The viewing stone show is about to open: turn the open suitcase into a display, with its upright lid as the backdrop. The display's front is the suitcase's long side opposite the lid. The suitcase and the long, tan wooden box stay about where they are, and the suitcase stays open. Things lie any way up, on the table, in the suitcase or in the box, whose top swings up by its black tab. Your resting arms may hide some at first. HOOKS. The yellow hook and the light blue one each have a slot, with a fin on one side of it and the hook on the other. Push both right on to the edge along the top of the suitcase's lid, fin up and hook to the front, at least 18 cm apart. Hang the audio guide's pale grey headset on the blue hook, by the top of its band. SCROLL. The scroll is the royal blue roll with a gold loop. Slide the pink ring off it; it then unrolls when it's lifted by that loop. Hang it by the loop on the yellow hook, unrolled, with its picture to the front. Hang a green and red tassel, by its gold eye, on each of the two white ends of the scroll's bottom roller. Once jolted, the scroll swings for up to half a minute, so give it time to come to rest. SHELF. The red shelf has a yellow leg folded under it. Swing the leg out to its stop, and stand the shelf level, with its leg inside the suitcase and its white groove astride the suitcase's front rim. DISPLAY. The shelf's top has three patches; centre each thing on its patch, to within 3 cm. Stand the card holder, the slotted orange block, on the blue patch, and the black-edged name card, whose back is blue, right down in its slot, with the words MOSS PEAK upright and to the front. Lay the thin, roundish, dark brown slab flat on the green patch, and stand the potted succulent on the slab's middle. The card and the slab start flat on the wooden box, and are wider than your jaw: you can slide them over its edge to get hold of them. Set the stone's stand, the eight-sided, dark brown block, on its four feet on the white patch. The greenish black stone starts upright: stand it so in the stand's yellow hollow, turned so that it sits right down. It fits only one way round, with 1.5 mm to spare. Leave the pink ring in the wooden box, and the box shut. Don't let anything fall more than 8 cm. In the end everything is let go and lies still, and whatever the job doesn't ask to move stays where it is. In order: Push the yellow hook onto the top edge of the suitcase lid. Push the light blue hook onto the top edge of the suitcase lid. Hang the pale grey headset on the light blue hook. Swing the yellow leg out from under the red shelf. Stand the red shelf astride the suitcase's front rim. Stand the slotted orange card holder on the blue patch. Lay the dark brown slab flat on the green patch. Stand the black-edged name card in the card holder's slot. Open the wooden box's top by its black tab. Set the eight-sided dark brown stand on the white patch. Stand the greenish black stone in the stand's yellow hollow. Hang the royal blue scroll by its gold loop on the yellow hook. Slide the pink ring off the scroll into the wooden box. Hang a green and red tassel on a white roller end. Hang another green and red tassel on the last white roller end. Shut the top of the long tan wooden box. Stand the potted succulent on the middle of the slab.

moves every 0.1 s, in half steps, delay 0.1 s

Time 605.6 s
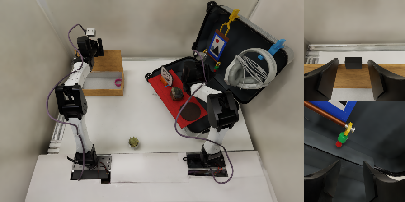C559 R590683410584506554550451428043 L415676453497528596600500503058

L500494504
hold
hold
L500502500500500500466
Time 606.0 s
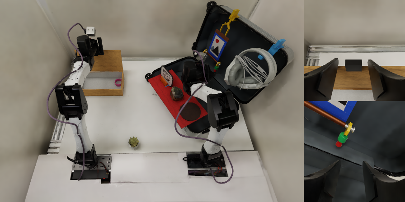C559 R590683410584506554550451428043 L415675453497528596600500503058

L500502500500500500466
L500500500500500500476
L498500501500500500495
L498500501500500500494
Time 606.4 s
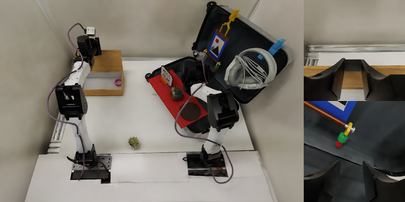C559 R590683410584506554550451428043 L415676453497528596600500503030

L498500501500500500494
L498500501500500500504
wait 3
L501498481497500499500
L502496462493500499500
L501496433488500500500
L503496404482500501500
L502498407482500501500
L502506402479500500500
L502512398478500501500
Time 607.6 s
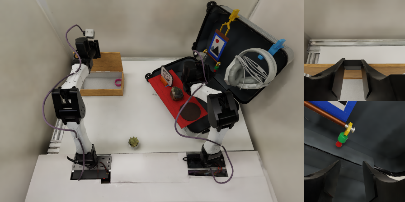C559 R590683410584506554550451428043 L415675444497532595600500503030

L502514409479500500500
L502522402477500499500
L502530398477500499500
L502528409479500500500
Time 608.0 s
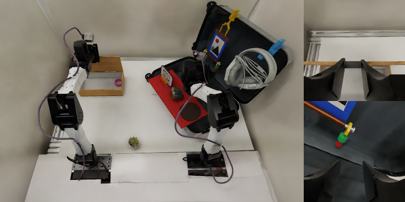C559 R590683410584506554550451428043 L416676434497538593600499504030

L503540404477500499500
L501546405477502499500
L502542414479502500500
L502554409477502499500
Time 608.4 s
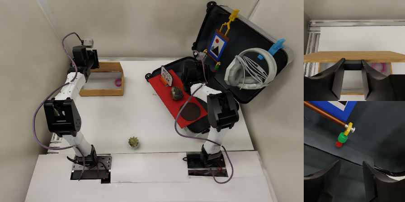C559 R590683410584506554550451428043 L416680423497544590600499504030

L502562409475500500500
L500556419478500501500
L500568419475502500500
L500576419475502500500
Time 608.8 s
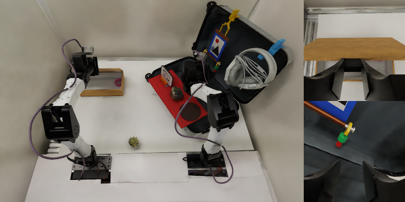C559 R590683410584506554550451428043 L416685416497549587600499504030

L502572426477502499500
L502584426475502500500
L500590431472502500500
L500584438475500500500
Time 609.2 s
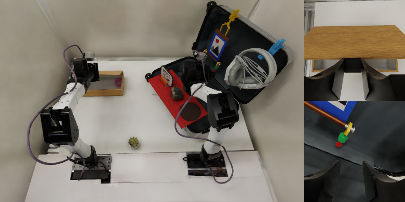C559 R590683410584506554550451428043 L417692408497555584600499504030

L500594438475502500500
L500602440474502499500
L500590447477502499500
L498578453479500500500
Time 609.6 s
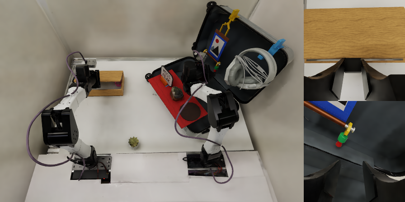C559 R590683410584506554550451428043 L417703403497562579600500504030

L498572453481500499500
L499576445479500500500
L500578438479500500500
L498566444479502500500
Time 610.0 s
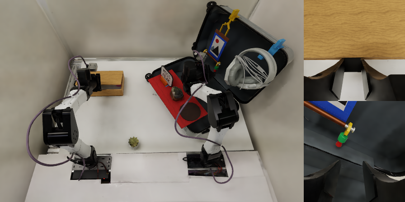C559 R590683410584506554550451428043 L417707401497562578600500504030

L500564440479502500500
L500560438478500501500
L500562436477500499500
L499556436477500499500
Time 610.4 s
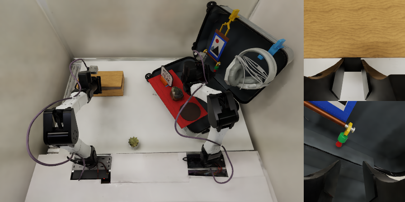C559 R590683410584506554550451428043 L417711399497563578600500504030

L501554437477502499500
L500556436477502499500
L501558433475502500500
L500560431475502500500
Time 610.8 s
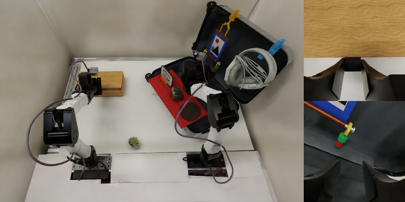C559 R590683410584506554550451428043 L417712398497563577600500504030

L501556433475500500500
L500552436475500500500
L500548438477500499500
L500544438477502499500
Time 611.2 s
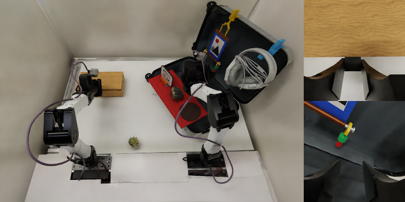C559 R590683411584506554550451428043 L417714398497564577600499504030

L500544440477502499500
L500544440477502499500
L501542444477500499500
L499534454479500500500
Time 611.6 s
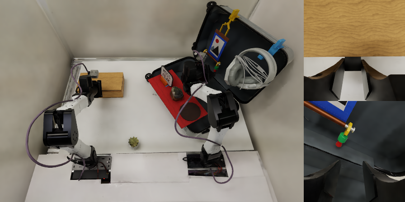C559 R590683411584506554550451428043 L418715395497565576600500504030

L497532463481500499500
L498526469484500500500
L499522473487500501500
L498518480491500500500
